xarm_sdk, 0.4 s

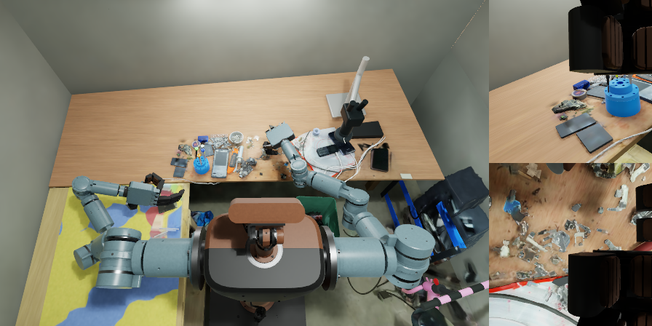R 586 -94 63, -16 -26 -95, -98 11 14, 60, tips -74 -68 112, -87 -138 119, -64 -151 116, -14 -82 62, 5 -92 53. L 366 424 128, 94 4 -35, 3 -100 -1, 147, tips -81 47 121, -118 210 87, -92 222 82, -12 82 61, 8 92 53. Camera -181 35 1255, 50 1 -87, 0 -100 -2
right.set_servo_cartesian([586.2, -93.9, 62.5, 171.6, -16.1, -93.9])
right.set_gripper_position(349)
right.move_thumb(-73.9, -68.1, 112.2)
right.move_index(-86.9, -138.2, 118.7)
right.move_middle(-64.0, -150.7, 116.0)
right.move_ring(-14.2, -81.8, 61.8)
right.move_little(5.4, -91.9, 53.0)
left.set_servo_cartesian([365.7, 423.9, 127.6, -177.7, -69.7, -0.3])
left.set_gripper_position(848)
left.move_thumb(-80.7, 47.1, 120.7)
left.move_index(-118.1, 210.3, 86.7)
left.move_middle(-92.3, 222.3, 82.1)
left.move_ring(-12.0, 82.1, 61.0)
left.move_little(8.3, 91.7, 52.8)

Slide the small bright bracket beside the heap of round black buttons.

right.set_servo_cartesian([590.8, -93.4, 61.8, 171.3, -16.3, -93.8])
right.set_gripper_position(365)
right.move_thumb(-73.7, -68.7, 111.7)
right.move_index(-86.7, -137.9, 118.7)
right.move_middle(-63.9, -150.4, 116.0)
right.move_ring(-14.2, -81.7, 61.6)
right.move_little(5.4, -91.9, 52.8)
